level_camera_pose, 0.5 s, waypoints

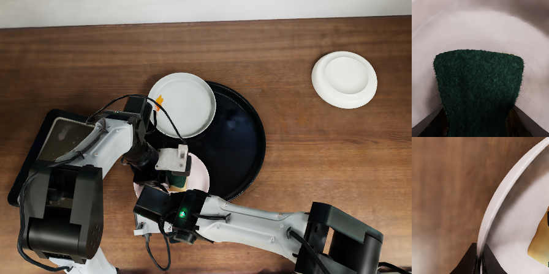R -68 855 146, -17 96 21, -15 -24 96, 5. L -100 868 240, 39 91 -18, -7 -16 -98, 49. Camera 905, 0 93 37, 100 0 0
R483714287483596521485476596005 L475717310539591482493484402049

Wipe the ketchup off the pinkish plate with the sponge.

R483714286482596520484478596000 L475719313535588469473478406045
